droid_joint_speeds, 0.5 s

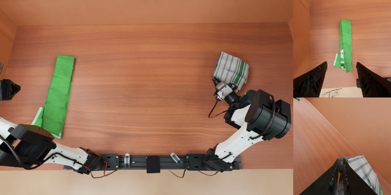R joints -31 116 26 74 -60 -50, 370 -302 83, 86 50 -14, 48 -66 57, 10. L joints 55 105 119 -90 23 57, 257 513 288, 45 -4 -89, -7 -100 1, 62. Camera 12 12 890, 32 1 -95, 0 -100 -1

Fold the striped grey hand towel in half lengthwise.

[0.03, 0.02, 0.01, -0.08, 0.01, -0.15, 1.00, 0.00, 0.00, 0.00, 0.00, 0.00, 0.00, 0.32]
